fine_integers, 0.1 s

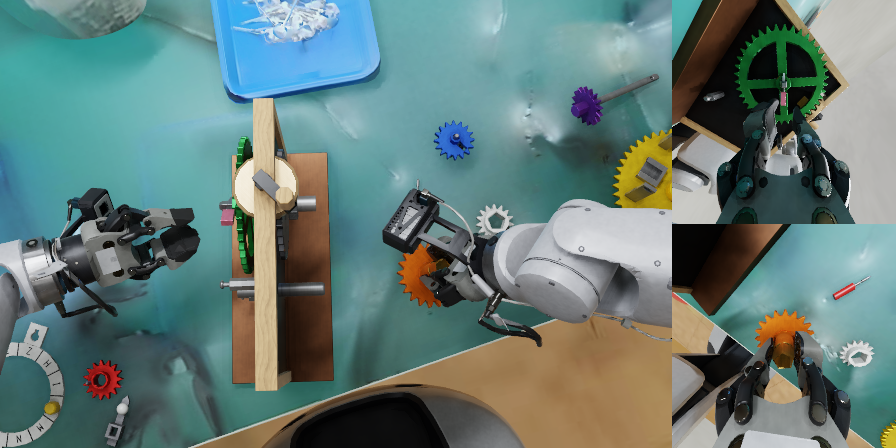R 290 -142 72, 18 39 -90, 61 -76 -21, 27. L 421 130 150, 6 -97 -22, 69 -12 72, 17. Camera 233 5 946, 17 -5 -98, -30 -96 0
28969,-14193,7207,-26446,-8728,-4271,2684,42122,13014,14976,16705,7137,-4928,1729

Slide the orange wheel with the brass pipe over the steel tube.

29097,-13546,7835,-25423,-7152,-4639,0,42112,13009,14984,16711,7141,-4925,1684
